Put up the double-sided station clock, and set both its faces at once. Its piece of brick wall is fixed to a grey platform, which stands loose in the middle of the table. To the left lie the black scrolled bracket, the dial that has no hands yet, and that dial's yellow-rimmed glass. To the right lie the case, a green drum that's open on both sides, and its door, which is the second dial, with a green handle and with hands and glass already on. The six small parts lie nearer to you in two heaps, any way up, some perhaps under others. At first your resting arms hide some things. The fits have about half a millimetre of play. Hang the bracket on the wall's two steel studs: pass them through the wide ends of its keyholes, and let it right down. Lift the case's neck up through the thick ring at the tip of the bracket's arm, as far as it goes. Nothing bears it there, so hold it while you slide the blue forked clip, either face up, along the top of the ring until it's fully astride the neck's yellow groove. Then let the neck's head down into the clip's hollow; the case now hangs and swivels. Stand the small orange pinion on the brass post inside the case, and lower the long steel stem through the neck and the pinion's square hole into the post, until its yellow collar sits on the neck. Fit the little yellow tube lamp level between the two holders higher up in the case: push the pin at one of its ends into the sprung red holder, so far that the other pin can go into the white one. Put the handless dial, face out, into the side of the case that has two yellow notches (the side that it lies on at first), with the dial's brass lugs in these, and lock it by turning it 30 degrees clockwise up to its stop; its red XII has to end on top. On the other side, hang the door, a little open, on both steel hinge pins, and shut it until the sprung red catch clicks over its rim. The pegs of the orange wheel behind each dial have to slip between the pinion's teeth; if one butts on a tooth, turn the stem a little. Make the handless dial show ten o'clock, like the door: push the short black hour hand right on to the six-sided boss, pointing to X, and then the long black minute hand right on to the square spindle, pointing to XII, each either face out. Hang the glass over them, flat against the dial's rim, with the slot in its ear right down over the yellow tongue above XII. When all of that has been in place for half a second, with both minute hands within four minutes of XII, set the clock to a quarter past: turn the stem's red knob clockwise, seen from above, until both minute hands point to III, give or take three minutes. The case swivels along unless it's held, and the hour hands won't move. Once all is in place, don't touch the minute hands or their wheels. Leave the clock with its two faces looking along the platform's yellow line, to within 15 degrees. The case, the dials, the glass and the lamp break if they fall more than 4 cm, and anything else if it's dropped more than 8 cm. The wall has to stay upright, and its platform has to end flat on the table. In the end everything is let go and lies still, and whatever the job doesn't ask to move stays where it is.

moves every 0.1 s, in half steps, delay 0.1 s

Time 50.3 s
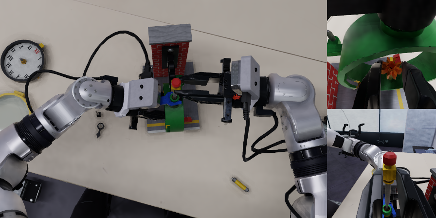C578 R502654288400498506506501600015e556654239 L504695288588548495494500400021e430668259

R500522498
R500518498
R500516498
R500516500
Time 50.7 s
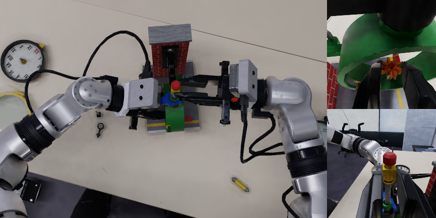C578 R502657288400498506506501600015e556655239 L504695288588548495494500400021e430668259

R500516500
R500516500
R500518498
R500512500
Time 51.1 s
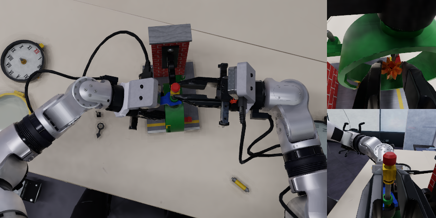C578 R502660288400498505505501600015e555657239 L504695288588548495494500400021e430668259

R500506498
hold
hold
hold
